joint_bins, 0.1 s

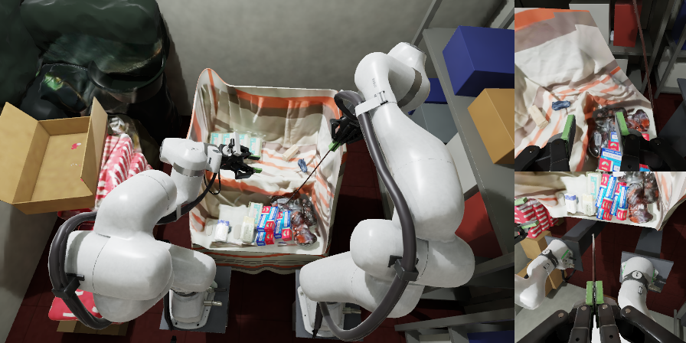R joints 18 -20 -25 -113 16 76 -3, 369 -225 463, -28 42 -86, -3 -90 -43, 6. L joints -12 -28 5 -158 -78 122 126, 381 18 316, 17 -88 -45, -98 -17 -2, 50. Camera -193 -9 1240, 51 3 -86, 5 -100 0

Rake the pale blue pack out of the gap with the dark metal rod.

127 129 128 129 120 126 126 1 129 127 129 128 129 127 127 140
